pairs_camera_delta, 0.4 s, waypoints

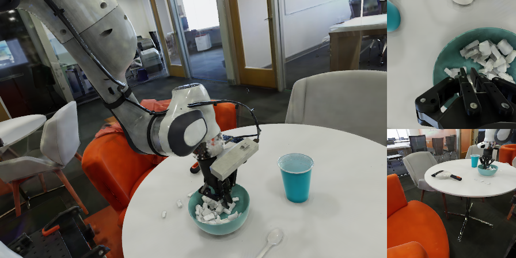R 93 202 696, 32 87 37, -72 48 -49, 15. Camera 535, -22 -89 -40

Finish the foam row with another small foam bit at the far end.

position x=+7 y=+9 z=-3 rotation rx=-0.3 ry=+0.1 rz=-0.4
